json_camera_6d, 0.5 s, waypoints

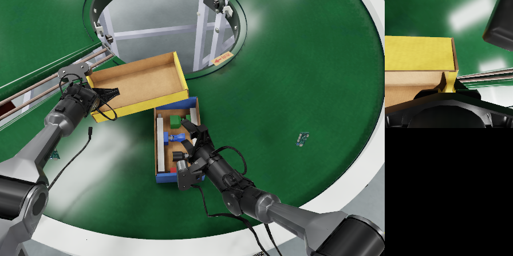R -15 15 787, -55 -61 57, -1 69 72, 72. L -289 -79 885, -19 -9 98, -94 31 -16, 8. Camera 850, 5 -48 -88
{"right": {"position": [-0.015, 0.015, 0.787], "rotation": [0.834, -0.391, 0.390, -0.014, 0.691, 0.722], "gripper": 0.072}, "left": {"position": [-0.289, -0.079, 0.885], "rotation": [0.285, 0.948, 0.140, -0.939, 0.306, -0.155], "gripper": 0.008}}

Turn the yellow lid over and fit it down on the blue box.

{"right": {"position": [-0.059, 0.022, 0.763], "rotation": [0.763, -0.556, 0.329, -0.059, 0.448, 0.892], "gripper": 0.072}, "left": {"position": [-0.252, -0.109, 0.832], "rotation": [0.003, 0.992, 0.122, -1.000, 0.006, -0.018], "gripper": 0.000}}
